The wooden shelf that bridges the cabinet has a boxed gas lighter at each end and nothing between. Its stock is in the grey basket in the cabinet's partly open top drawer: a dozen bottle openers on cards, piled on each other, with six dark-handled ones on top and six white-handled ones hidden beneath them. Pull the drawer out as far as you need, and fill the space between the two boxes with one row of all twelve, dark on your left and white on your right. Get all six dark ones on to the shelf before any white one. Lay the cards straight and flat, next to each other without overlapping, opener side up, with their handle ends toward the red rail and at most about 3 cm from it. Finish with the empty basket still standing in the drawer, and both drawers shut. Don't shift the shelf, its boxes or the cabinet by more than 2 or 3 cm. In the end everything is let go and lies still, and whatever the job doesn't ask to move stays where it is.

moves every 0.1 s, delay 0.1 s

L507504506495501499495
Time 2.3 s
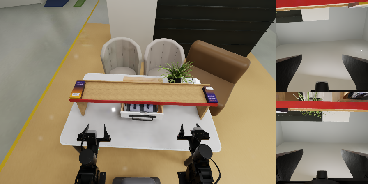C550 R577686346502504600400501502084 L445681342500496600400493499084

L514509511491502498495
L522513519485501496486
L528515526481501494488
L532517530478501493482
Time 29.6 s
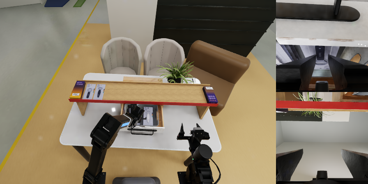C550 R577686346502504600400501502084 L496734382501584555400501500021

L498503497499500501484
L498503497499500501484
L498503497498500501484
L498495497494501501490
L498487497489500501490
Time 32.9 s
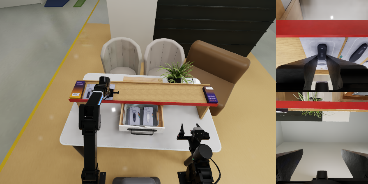C550 R577686346502504600400501502084 L447714422501585553400499503017

L500497501
L500498501
hold
hold
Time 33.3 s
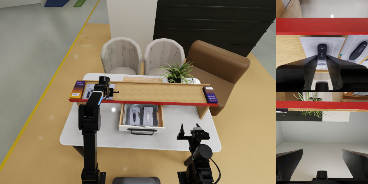C550 R577686346502504600400501502084 L447713423501584554400500503017

hold
L501504498
L501508496500499500490
L501507497499499500516
L501503499500499500516
L501501500500499500512
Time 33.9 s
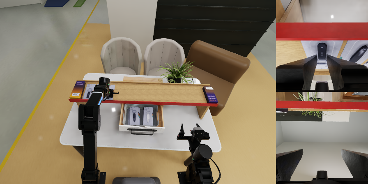C550 R577686346502504600400501502084 L447715422501584554400500503025

hold
L502502498
L502502498
L501502498
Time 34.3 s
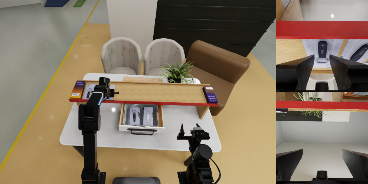C550 R577686346502504600400501502084 L448715422502584555400500503031

L500492495
L500482492
L509475485
L518474479
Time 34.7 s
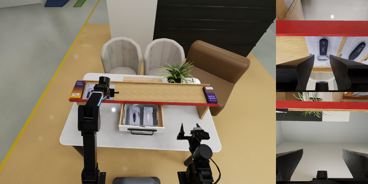C550 R577686346502504600400501502084 L448710420501584554400500502031

L536486470499499500505
L547498465499498500505
L554504462499498500506
L554501463
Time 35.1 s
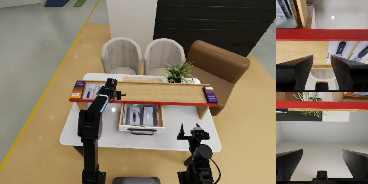C550 R577686346502504600400501502084 L463706408501585553400500502036

L553501464501496499505
L552504464501496499500
L544519470501496500500
L536530478501496500500
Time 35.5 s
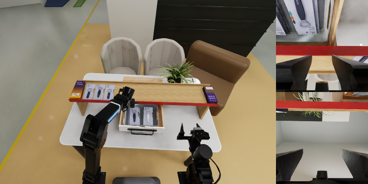C550 R577686346502504600400501502084 L485708393501585553400500501041

L524539487501497500500
L517543493
L510535498
L508526500
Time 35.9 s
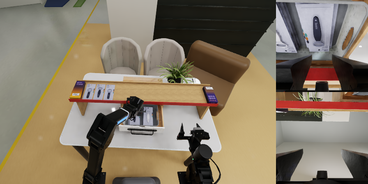C550 R577686346502504600400501502084 L495723387500585552400500500041

L504512502
L501504502
L499500502
L498500501
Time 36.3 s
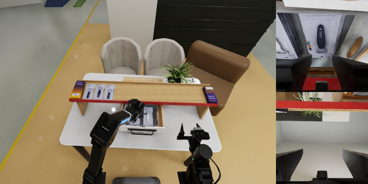C550 R577686346502504600400501502084 L497727387500585553400500499041

hold
hold
hold
hold
hold
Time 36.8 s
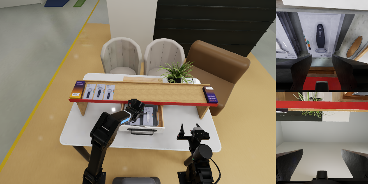C550 R577686346502504600400501502084 L496727388499584554400500499041

L499507496
L500513492
L500518490
L501520492
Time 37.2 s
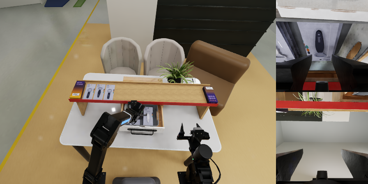C550 R577686346502504600400501502084 L496731385499585553400499499041

L501517496
L501514499
L501506501501499499460
L500503500500499500460
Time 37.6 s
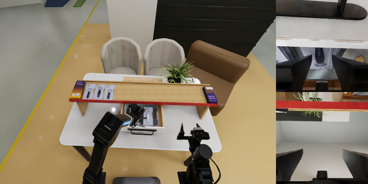C550 R577686346502504600400501502084 L496736384499584554400500498034

L499503497499500501474
L499503497499500501484
L499503497499500501484
L499503497499500501484
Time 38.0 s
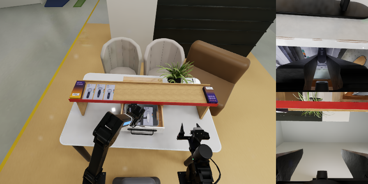C550 R577686346502504600400501502084 L496736384499583555400500498017

L499495497494500500490
L499488498489500500490
L499477497485500500490
L499469497483501500490
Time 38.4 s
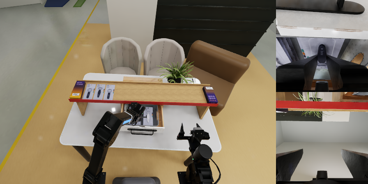C550 R577686346502504600400501502084 L496734384498588547400499498017

L496465485488502500490
L491464473494504500490
L488461471502505500490
L488458477509505499490
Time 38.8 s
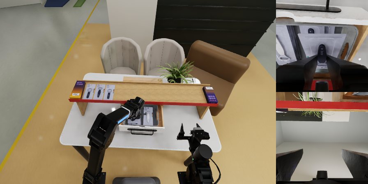C550 R577686346502504600400501502084 L494721378499593536400499500017

L490466489511503499490
L492474500511501500490
L491477507511501500490
L488474511513501499490
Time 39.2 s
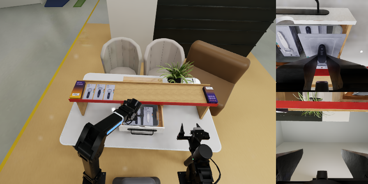C550 R577686346502504600400501502084 L490710372500589546400499503017

L484476528512500499490
L480481542509500499490
L478488555505501499490
L480492562503502499490
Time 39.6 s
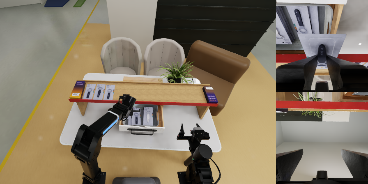C550 R577686346502504600400501502084 L482705382500584554400499501017

L481494565502503499490
L480495564501503499490
L480495560
L480496557500502500490
